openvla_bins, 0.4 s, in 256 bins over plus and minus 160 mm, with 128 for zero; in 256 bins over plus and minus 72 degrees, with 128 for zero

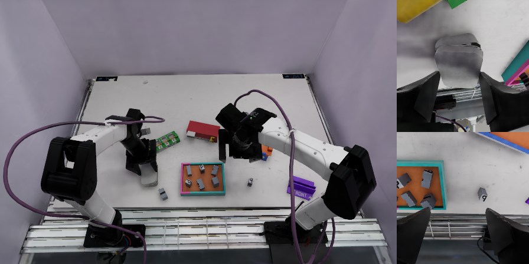R 135 92 832, 1 29 96, 100 -2 -1, 84. L -194 144 918, 21 56 80, 97 -21 -10, 63. Camera 881, -2 -56 -83

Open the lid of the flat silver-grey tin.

128 128 128 128 128 128 255 122 129 126 130 148 115 173
